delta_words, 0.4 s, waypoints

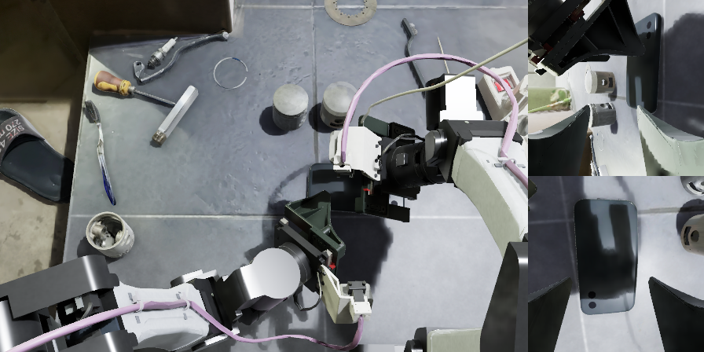R 159 791 277, -59 80 16, 8 -14 99, 86. L 84 756 214, 74 32 59, -1 89 -46, 52. Camera 848, 0 94 34, 100 0 0

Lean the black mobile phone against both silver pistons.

R right 3 down 11 near 6 ccw 1 tipright 2 open 1 L left 10 down 20 near 5 tipnear 2 tipleft 1 open 1
